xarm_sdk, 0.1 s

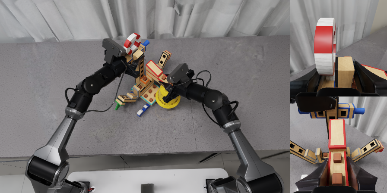R 381 -78 204, 63 62 -47, 72 -69 4, 31. L 460 27 269, 72 -65 -26, -67 -74 0, 48. Camera -6 -8 888, 42 1 -91, -2 -100 -2
right.set_servo_cartesian([380.9, -78.2, 203.6, 174.9, -61.6, 50.5])
right.set_gripper_position(267)
left.set_servo_cartesian([460.4, 27.4, 269.0, -179.1, -74.6, -43.0])
left.set_gripper_position(407)

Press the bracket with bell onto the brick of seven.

right.set_servo_cartesian([371.0, -70.6, 205.7, 179.3, -61.7, 48.2])
right.set_gripper_position(0)
left.set_servo_cartesian([460.4, 27.4, 268.9, -179.2, -74.6, -43.0])
left.set_gripper_position(23)
